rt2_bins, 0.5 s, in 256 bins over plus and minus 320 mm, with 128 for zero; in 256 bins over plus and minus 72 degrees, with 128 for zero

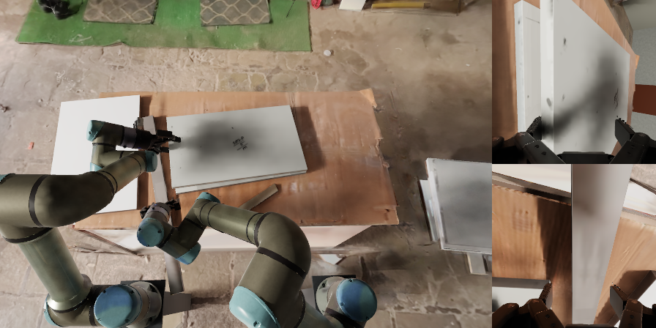R 357 285 48, 55 13 -82, -23 97 0, 72. L 585 246 86, 12 -80 -59, 9 -58 81, 88. Camera 7 -13 1176, 41 -2 -91, -3 -100 1

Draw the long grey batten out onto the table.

0 140 79 151 124 150 125 24 128 128 119 133 128 128 0
